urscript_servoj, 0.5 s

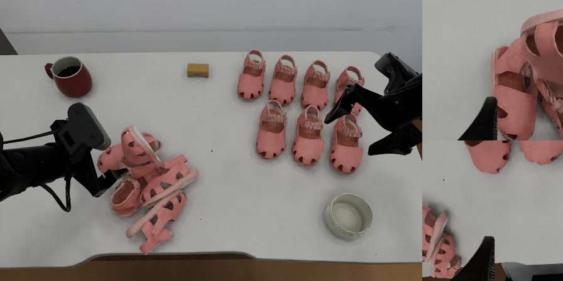R joints -6 102 -51 34 46 -2, 308 -241 204, 11 38 -92, -44 -81 -39, 95. L joints 0 103 -21 48 -33 8, 299 210 170, 52 -42 -74, -79 -56 -25, 91. Camera -8 24 712, 52 -1 -86, -3 -100 0
servoj([-0.1019, 1.7723, -0.8855, 0.5926, 0.7949, -0.0419]) # right
rq_move(11) # right
servoj([0.0070, 1.7952, -0.3616, 0.8457, -0.5786, 0.1423]) # left
rq_move(23) # left

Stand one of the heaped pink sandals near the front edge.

servoj([-0.2083, 1.6748, -0.7937, 0.6438, 0.8913, -0.1581]) # right
rq_move(9) # right
servoj([0.1941, 2.0060, -0.3683, 1.0385, -0.8399, 0.1896]) # left
rq_move(24) # left
